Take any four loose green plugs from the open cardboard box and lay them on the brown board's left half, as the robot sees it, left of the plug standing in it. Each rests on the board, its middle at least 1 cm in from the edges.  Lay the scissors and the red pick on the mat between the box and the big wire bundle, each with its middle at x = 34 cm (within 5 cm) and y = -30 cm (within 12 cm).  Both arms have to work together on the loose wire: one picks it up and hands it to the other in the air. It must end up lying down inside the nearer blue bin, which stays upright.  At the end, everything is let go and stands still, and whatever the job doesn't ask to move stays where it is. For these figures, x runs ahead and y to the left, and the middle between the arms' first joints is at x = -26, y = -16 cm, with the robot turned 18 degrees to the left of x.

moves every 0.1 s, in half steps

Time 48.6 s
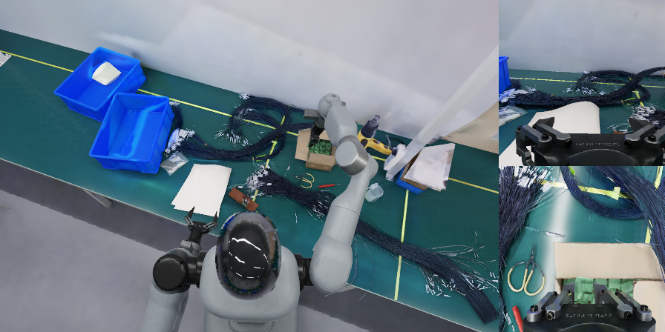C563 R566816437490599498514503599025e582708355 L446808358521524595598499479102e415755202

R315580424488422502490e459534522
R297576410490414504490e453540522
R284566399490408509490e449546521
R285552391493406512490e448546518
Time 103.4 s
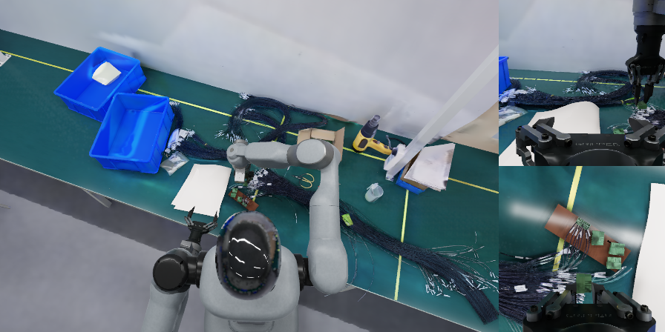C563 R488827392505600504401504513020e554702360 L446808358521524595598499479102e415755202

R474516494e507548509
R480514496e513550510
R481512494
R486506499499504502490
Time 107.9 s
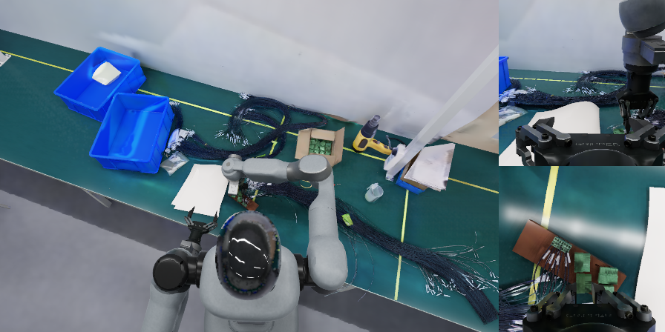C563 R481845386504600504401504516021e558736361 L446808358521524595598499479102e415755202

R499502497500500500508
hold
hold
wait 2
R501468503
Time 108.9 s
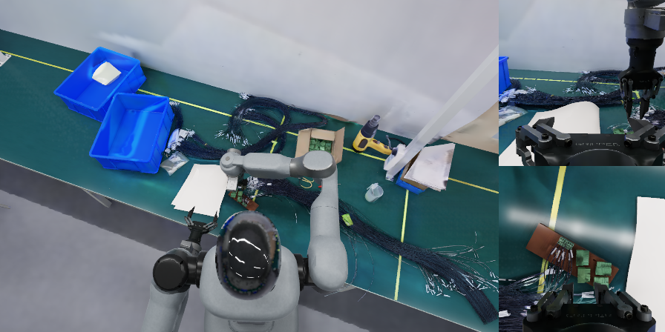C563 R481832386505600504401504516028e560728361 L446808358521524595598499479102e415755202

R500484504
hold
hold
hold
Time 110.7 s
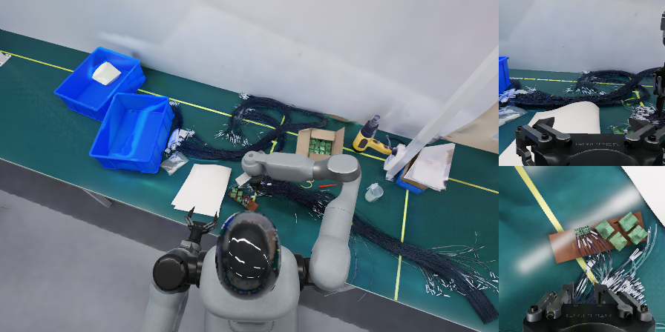C563 R503833383503600500444501583028e580727357 L446808358521524595598499479102e415755202

R542506497502538501500
R540506497502538501500
R535506494499538502500
R558500512504542495500e449338503
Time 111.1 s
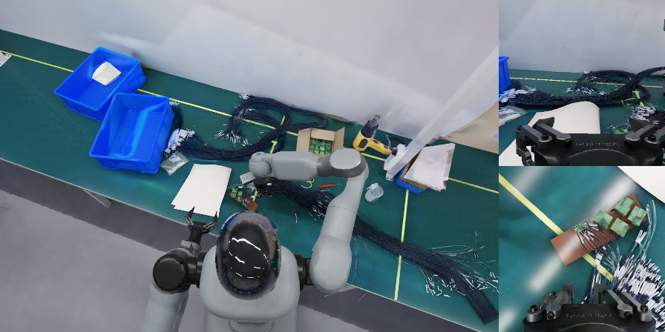C563 R507834380499600498468502595028e581714356 L446808358521524595598499479102e415755202

R570504513505544493500e460378493
R564504508505540493500e476420490
R553504502503536497500
R546504499503536499500
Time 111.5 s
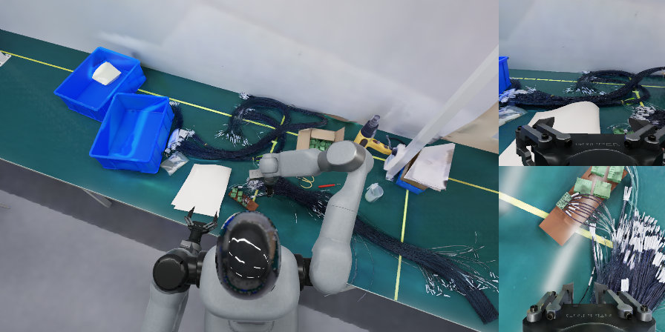C563 R518835381500600499499501600028e577698354 L446808358521524595598499479102e415755202

R544506498501538498500e496464490
R546504499501536498500e496468490
R540504501503532499500
R534504501503528499500
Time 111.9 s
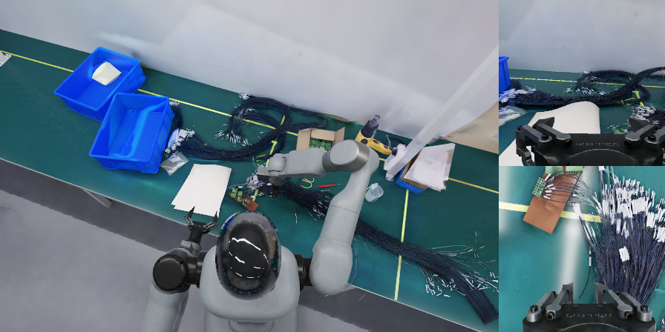C563 R525836380500600499525500597028e578693352 L446808358521524595598499479102e415755202

R527504498500524500500e498482495
R518502498500512500500e477472497
R517500505503508499500
R516502502501512498500
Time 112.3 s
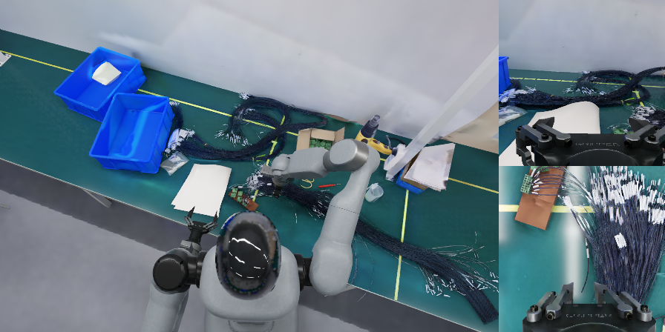C563 R528836380500600499536501593028e577690351 L446808358521524595598499479102e415755202

R517502500501512498500e477478499
R514502501500512500500e466472499
R517500505503510499500
R518502503503510499500
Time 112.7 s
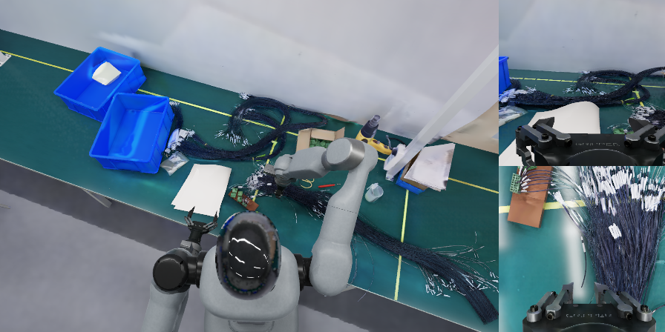C563 R531837379499600499544501590028e574687351 L446808358521524595598499479102e415755202

R511502500501508498500e481486499
R507500503e476486501
R504498506
R505500504
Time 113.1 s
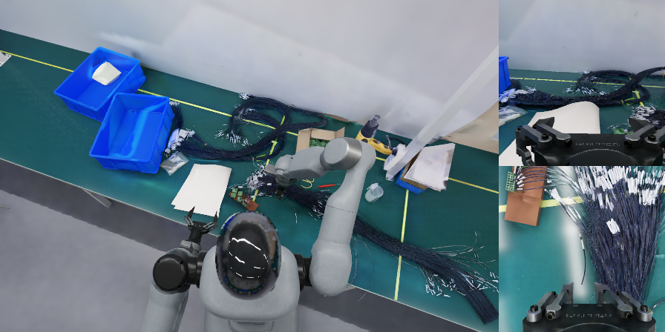C563 R532837379500600499546501589027e572686351 L446808358521524595598499479102e415755202

R503500503
R502500505
R500500504
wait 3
R496522505500508500482
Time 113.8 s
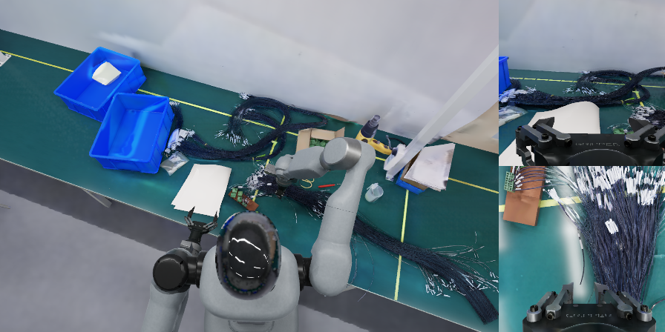C563 R532838380500600499548500588025e572686351 L446808358521524595598499479102e415755202

R493540506500516500482
R492536503499512502488
R492528503499506502500
R494526504500506500500e485518511
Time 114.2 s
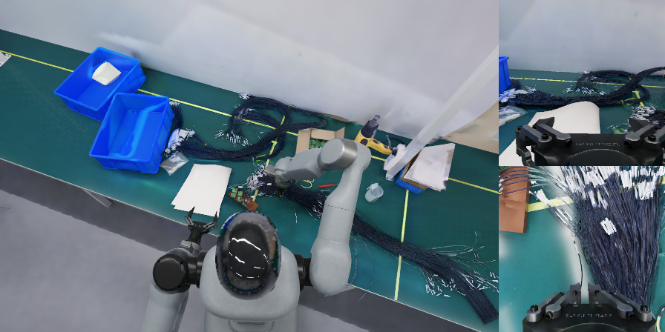C563 R531844381500600499554501584010e571692354 L446808358521524595598499479102e415755202

R494524500e486516509
R500520500
R500516500500502500500
R500514500
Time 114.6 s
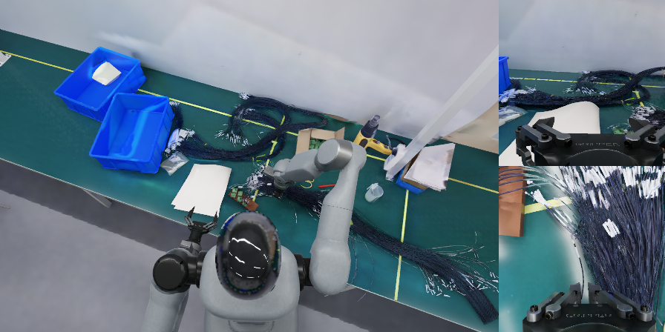C563 R531848381500600499555501583010e569695355 L446808358521524595598499479102e415755202

R500514500
R500510500500502500500
R500510500
R500512500
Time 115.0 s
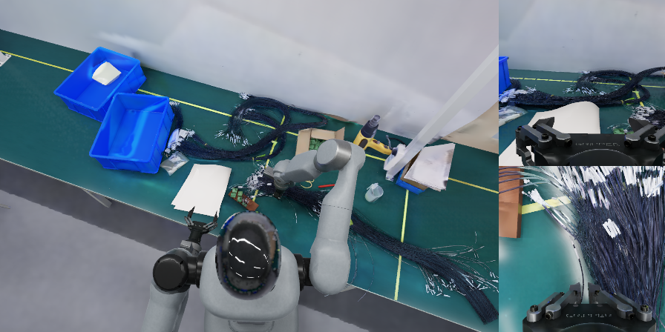C563 R530850381500600499556501583010e569696356 L446808358521524595598499479102e415755202

R500508500
R502504501
R503504499
R501504498
R501504498
R501504498
R501504498
R503504499
R503504499
R501504498
R501504498
R501504498
R501504498
R501504498
R501506498500500500489 L499500502500500500460
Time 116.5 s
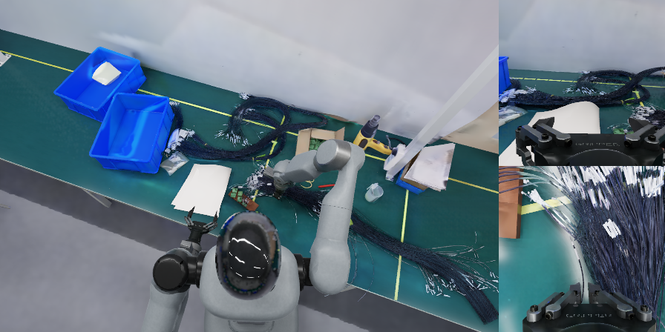C563 R530850381499600499556501583007e569697356 L446808358521524595598499479097e415755202

R503508499500500500489 L501500503500500500460
R503506499 L501500503500500500460e466496510
R504504501 L500500500500500500460e466496510
R504474501501496498500 L520504497492508493466
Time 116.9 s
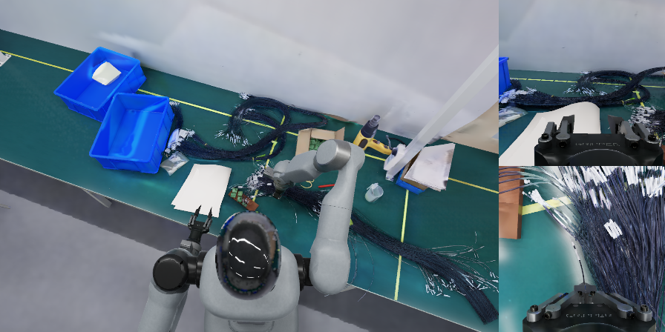C563 R530850381500600499556501583001e569696356 L447809358522525594597497478041e410755204

R504444500501494498500 L535506499486512486479
R498434499502492501500 L535496503488512487492
R495448496503480499500 L543496504485516483500e450510529
R495460491503466497500 L552498505481520477500e444520538
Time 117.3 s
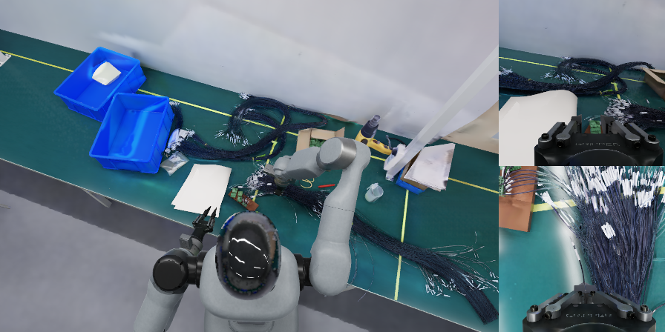C563 R531839381501600502545498589001e569687352 L455810358536533587593481469027e403757208

R491464486503462497500 L556498505481520477500
R490464483503462497500 L553500506480518479500
R491466479501462496500 L554500504478520478500
R490468477501462496500 L554498504481520477500
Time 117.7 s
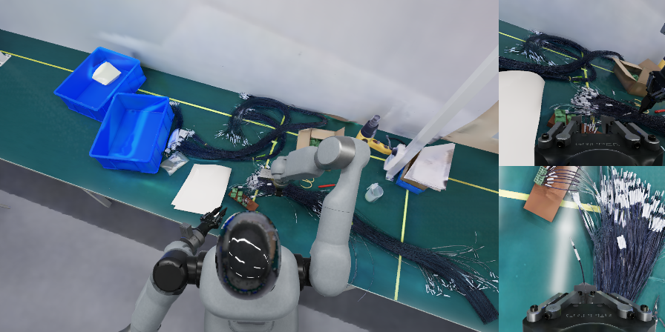C563 R529832379503600505518495598001e566679349 L468811358554539575583460461027e395765217

R488470476503462497500 L553502502480520479500
R487472473503462497500e504476484 L552508499478520478500
R488474471502462494500e512482485 L553506497479520477500e453528570
R482474469503464497500 L551510497478518478500e444520577
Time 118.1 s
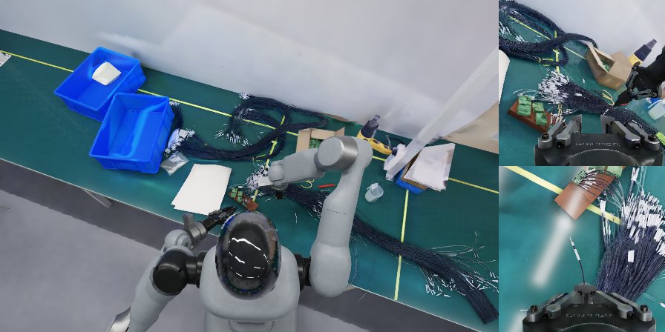C563 R527827375504600508492492599001e565675347 L478811357569538562570442458027e390772228

R480474470503464499500 L550514492478520480500
R482476469501462496500 L553510491478520478500
R483476472503462497500e511486487 L550510492478518478500e465520577
R482476469503460497500e524490488 L551510490478520478500e458512584
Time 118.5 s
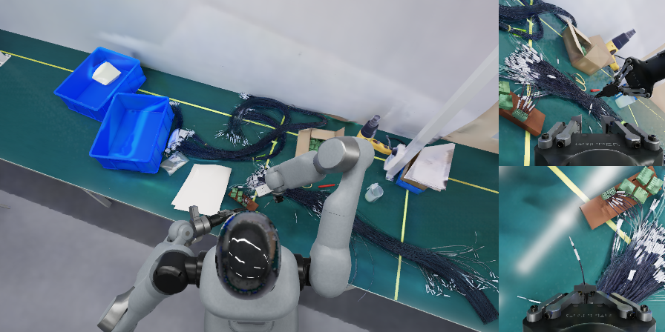C563 R524822370504599513461489592001e564669343 L491812355584533542550423460027e382778244

R482478469501466498500 L544516492479518483500
R484480474501472498500 L539512494483514484500
R490484481503476499500e516496491 L533508494486512486500e477502558
R493490486501486498500e529508498 L517506496492506493500e462482552
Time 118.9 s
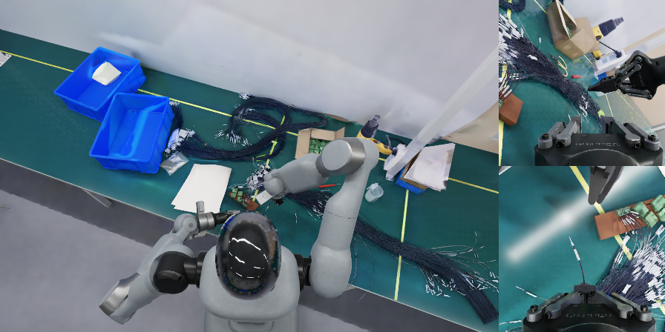C563 R522818366503599515444489582001e565667341 L499813353591527530537414465027e379780256

R493494486500492500500 L510510497493506495500
R492492488500488500500 L517504494492508493500
R494492489500488500500 L515504500494506493500e481492542
R495492491500490500500e518506498 L514504497493504495500e471482545
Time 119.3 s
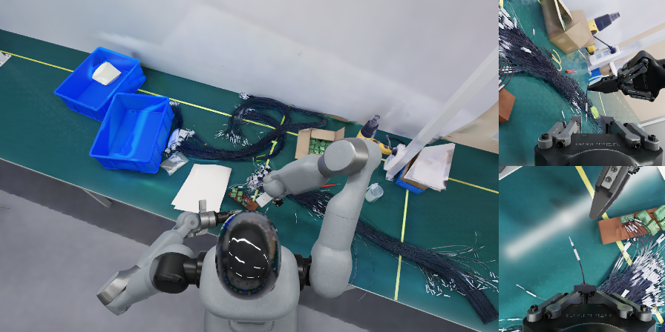C563 R521817365502599516438489577001e567667340 L502813353594524525532411467027e376779263

R496494490500492500500e523510501 L510508496494504498500
R494494489500494500500 L512504496495504496500
R494494489500492500500 L512502498494504493500e483488536
R494494493501492498500 L510502497496504494500e478480545
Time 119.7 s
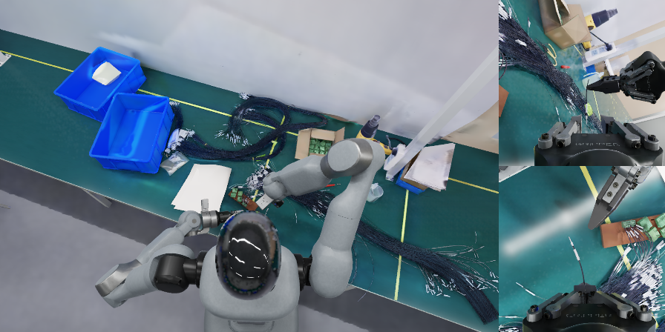C563 R520816364501599516434488574001e569668340 L504813352595521522527409470027e373778269

R496496494e513506501 L503508499
R497498497e516508502
R498500495
R497498497
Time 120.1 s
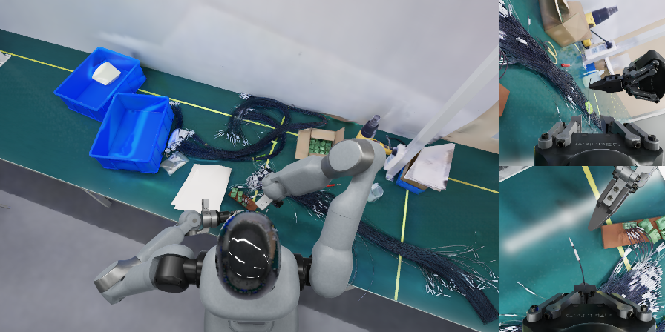C563 R520816363502599517433489573001e570669341 L504814352595521521527409470027e372777272

hold
hold
hold
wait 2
L518504503
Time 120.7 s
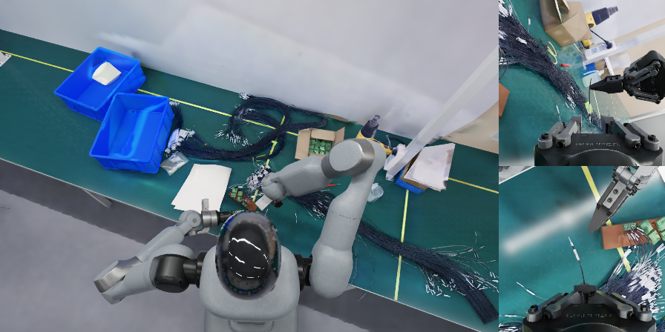C563 R519816363502599516433489573001e570669341 L505814352595521521527409470027e372777272

L534508507
L536510508e506510535
L517506505e488488541
L512508503
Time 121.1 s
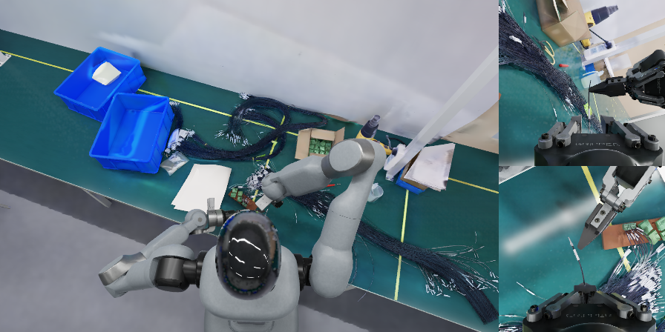C563 R519816363502599516433489573001e571669341 L511815353596521521527408470027e373779278

L516508504
L517506505e500500526
L514506503e494494530
L512508503
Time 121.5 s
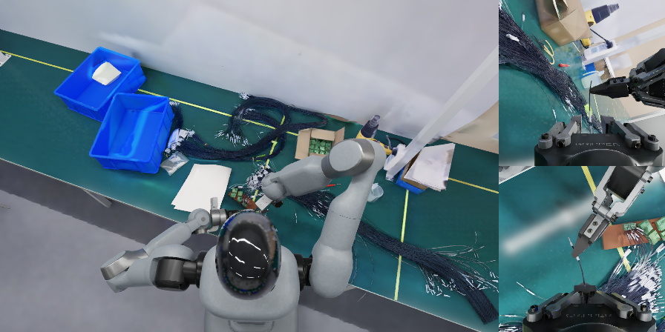C563 R519816363502599516433489573000e571669341 L514816354596521521527408470027e374779282

L514506503
L513504505
L507504503e496494522
L502504501e492488520
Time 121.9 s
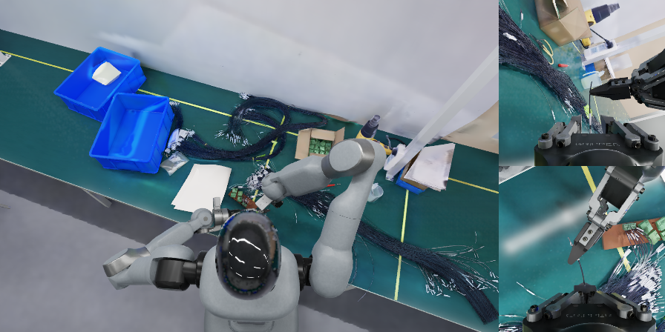C563 R519816363502599516433489573000e571669341 L516816355596521521526408470027e375780284

L498504499
hold
hold
hold
L500500500499500502473
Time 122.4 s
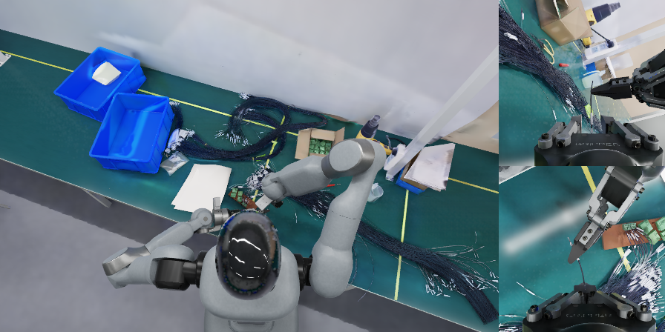C563 R519816363502599516433489573000e571669341 L516817355595521521527409470021e374779285

L500500500499500502473
L503498499500500500484
hold
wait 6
R500500500501500503530
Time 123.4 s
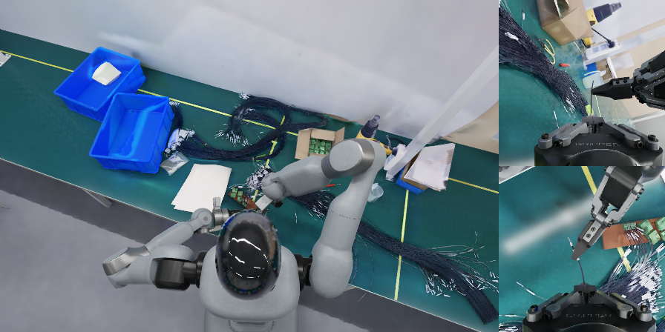C563 R519816363502599517433489573000e571669341 L516817355595522521527409470001e374779285

R500500500501500503530
R503502499500498500522
R500500500500498500506
R502500501
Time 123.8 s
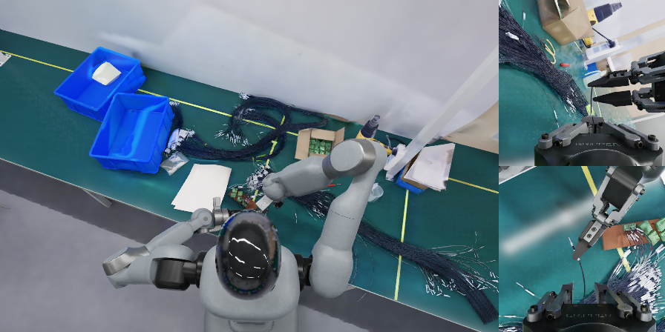C563 R519816363501599517432488573028e572668340 L516817355595522521528409470002e374779285

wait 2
R500470496
R499442491
R496426490
R496426488
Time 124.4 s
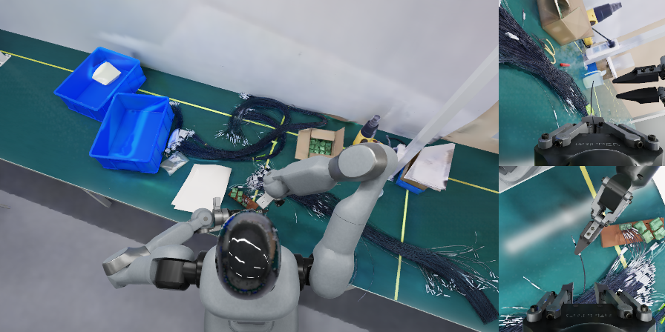C563 R520807361501599516433489573028e574662334 L516817355595522521528409470002e374779285

R496456494e523482470
R496486499e513500494
R497500497
hold
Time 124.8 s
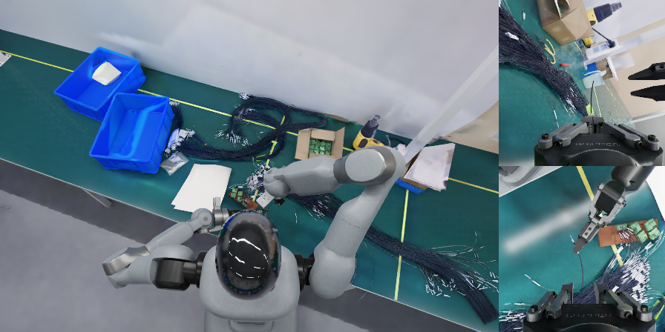C563 R519801361501599517432488573028e577660330 L516817355595522521527409470002e373778285

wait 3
L472496510500498506499
L442494522501494513499
L431490528502492516499
L460492514501496509499
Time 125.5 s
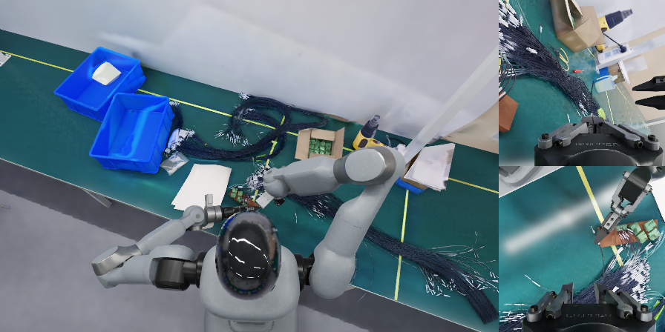C563 R519801360501599517432488573028e577660330 L506816359592529524536411471002e367770284

L459492516501496509499
L442494520499494513499e464438509
L431492526502494516499e460426510
L457494515502496512499
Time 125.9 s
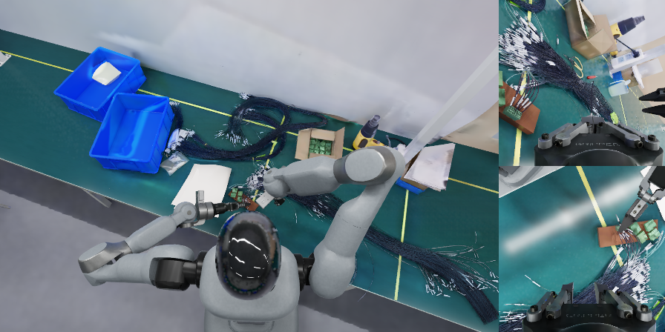C563 R519801360501599517432488573028e577660330 L495815363588537528545415472002e361759285

L457492517501496509499
L442492520499494513499
L431492528502492516499
L460492514501496509499
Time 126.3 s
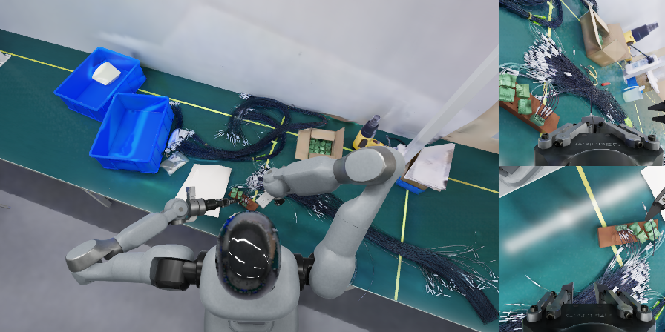C563 R519801360501599517432488573028e577660330 L484814367584544532553419474002e357748285

L457496515500496511499
L442494520500494515499
L431492528502492516499
L459494516501496509499
